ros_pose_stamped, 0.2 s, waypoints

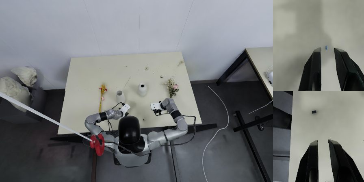R 237 -187 128, -4 49 -87, 100 6 -1, 12. L 274 29 45, 37 -43 -83, -76 -65 0, 17. Camera -106 -25 1160, 46 -3 -89, -7 -100 0
right_pose: {position: {x: 0.2370, y: -0.1870, z: 0.1279}, orientation: {x: -0.663, y: -0.703, z: -0.172, w: 0.190}}
right_gripper: {position: 0.0119}
left_pose: {position: {x: 0.2743, y: 0.0286, z: 0.0445}, orientation: {x: 0.868, y: -0.401, z: 0.268, w: 0.123}}
left_gripper: {position: 0.0171}

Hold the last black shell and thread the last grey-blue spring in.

right_pose: {position: {x: 0.2379, y: -0.1870, z: 0.1282}, orientation: {x: -0.665, y: -0.700, z: -0.175, w: 0.191}}
right_gripper: {position: 0.0118}
left_pose: {position: {x: 0.2696, y: 0.0298, z: 0.0393}, orientation: {x: 0.870, y: -0.401, z: 0.260, w: 0.122}}
left_gripper: {position: 0.0167}
